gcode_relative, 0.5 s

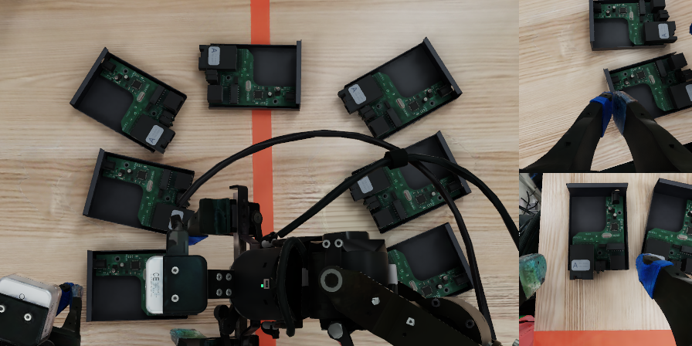R 158 75 55, -1 71 -71, 100 1 0, 74. L 155 170 62, 68 -20 -71, -29 -96 -1, 0. Camera 152 -7 705, 17 1 -99, -1 -100 -1

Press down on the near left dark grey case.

T1 G91 G1 X1.0 Y0.4 Z-12.4 A0.1 B0.0 C0.0 S73.1
T2 G91 G1 X-0.1 Y-0.7 Z-13.9
